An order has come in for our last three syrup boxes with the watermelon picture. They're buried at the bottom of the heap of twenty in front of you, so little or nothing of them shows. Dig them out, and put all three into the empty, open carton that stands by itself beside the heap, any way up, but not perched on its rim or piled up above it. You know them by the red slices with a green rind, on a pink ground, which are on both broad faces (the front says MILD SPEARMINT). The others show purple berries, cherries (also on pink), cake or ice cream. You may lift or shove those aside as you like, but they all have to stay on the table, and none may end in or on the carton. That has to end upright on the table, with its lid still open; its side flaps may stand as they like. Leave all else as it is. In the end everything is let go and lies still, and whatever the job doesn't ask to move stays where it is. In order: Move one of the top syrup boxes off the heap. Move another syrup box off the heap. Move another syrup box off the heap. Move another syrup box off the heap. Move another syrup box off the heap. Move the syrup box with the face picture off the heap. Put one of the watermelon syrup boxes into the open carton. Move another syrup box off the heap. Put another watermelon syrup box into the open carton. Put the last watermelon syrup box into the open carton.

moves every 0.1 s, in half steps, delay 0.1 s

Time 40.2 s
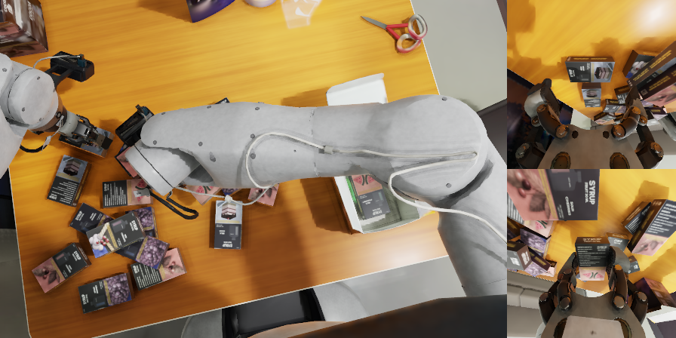C580 R474707286496600508573498569054e550613276 L417710302496600505595505468119e402614232

R634458492498520502490 L523462472510490500500
R638464490498522502490 L529468463512486500500
R640466491500522500490 L538480450514484499500
R640466491500522500490 L540488448516482499500
R649464498503522496490 L544500437517480497500
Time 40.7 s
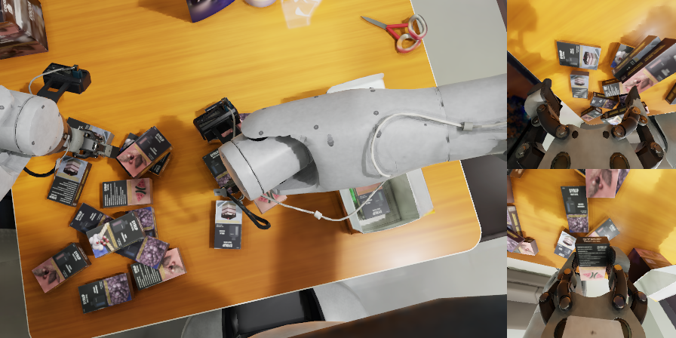C580 R506697281496600507584500554054e582603281 L423703294495599515598508482119e394610220

R645466496502522498490 L546506435519480495500
R642466491502522498490 L549510430519478495500
R642466489500524500490e629454428 L552510426519478495500
R640468489500524500490 L549518434516480493500
R636470488500524500490 L543526443514482492500
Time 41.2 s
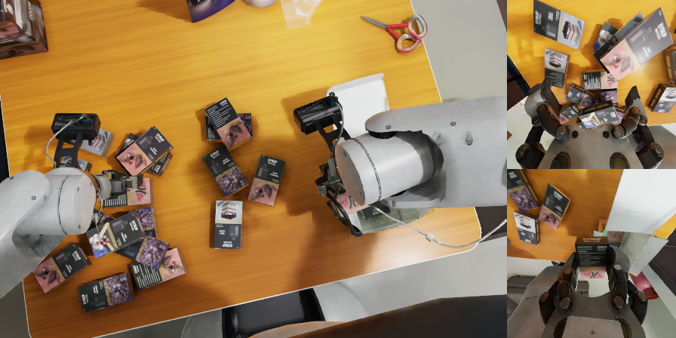C580 R542689279499600509593498538054e611588269 L435705280492594532600507504119e388612206

R593502490500518502490 L523534472507490497500
R550532495502510502490 L512540492
R521528494 L501524506e506522501
R508512491e500496498 L500510500e501514494
R501502496e496490499
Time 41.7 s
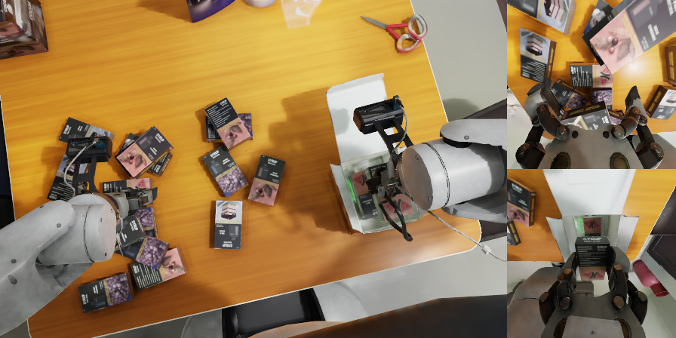C580 R558691278499600510596498528054e627588257 L439712276492593536599505511119e388617203

hold
hold
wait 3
R499518508500498500490 L499520508
R495536517502494498490 L498540514
R499562514 L497554516500500498500
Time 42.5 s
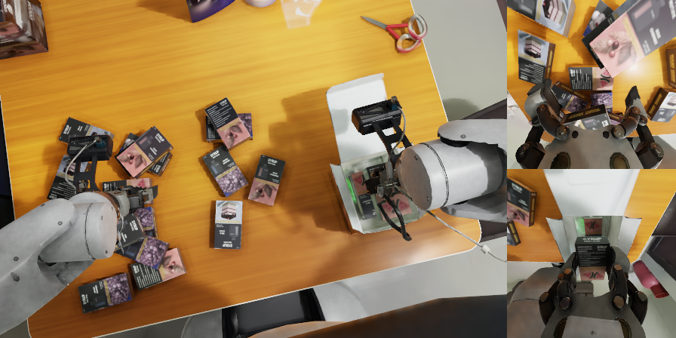C580 R558692278499600510596498529054e626587258 L439713277492593536599504511119e389618204

R500580502 L499558516
R501580496e472528533 L498548512
R501572494e470522531 L501536508
R505552497 L500520502500498500473
R503538494 L500510498500498500473
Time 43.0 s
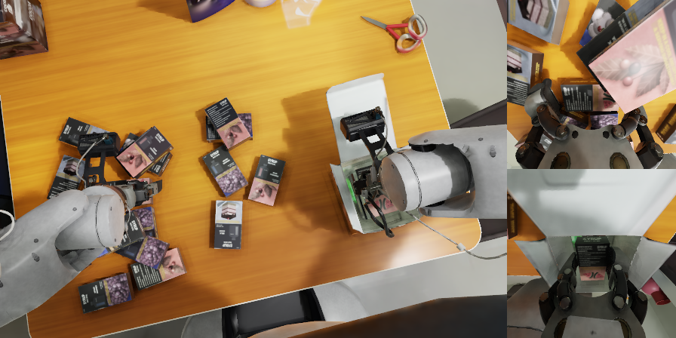C580 R557709280499599511595497531054e619593265 L439725282493593537599503511119e392624208

R500518498498500500515 L500502498500500500483
R500504500498500500515 L500500498498500502486
R500496502500500500511e487478506 L502472490498500502486
R500492502e485472505 L505444483500500500486
R501470504 L508410479
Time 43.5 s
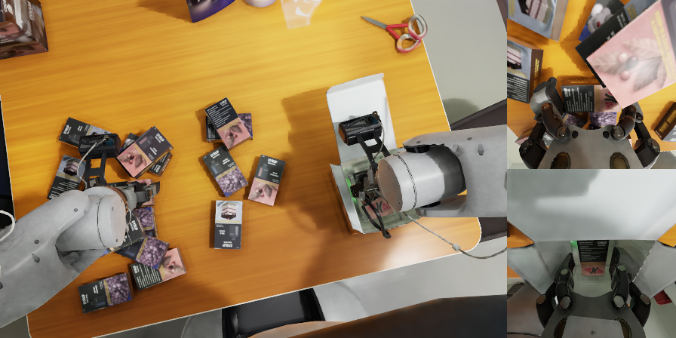C580 R558713279499600509595498531067e617593267 L439722280492593536599504511106e391623207

R499448504 L511390475
R499420504 L532386479502508500490e486466477
R501400504 L550392483500514502490e495476495
R525408531502502502500e522426447 L589424492498526502490
R549426554500504502500e522432443 L619448503498538502490
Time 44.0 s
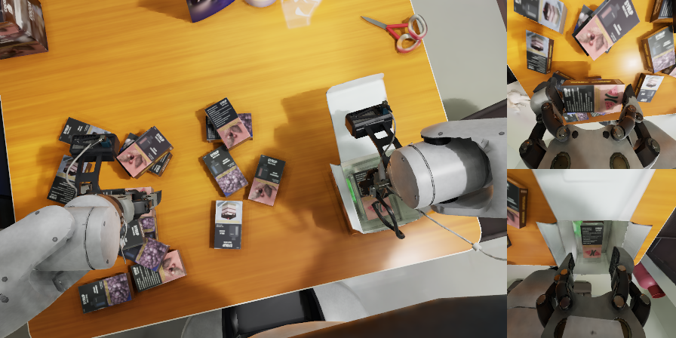C580 R558697279500600508595498532067e620582261 L448698273494594534600505504106e389615205

R581448578498506498500 L640472503496544501490
R592464588498504498500 L641484507496546501490
R602472590496506497506 L643490508496546501490e571526604
R600472587496506497506e522508480 L641488507496546499490e580526596
R598474587496506497506e520516489 L645490506496546497490
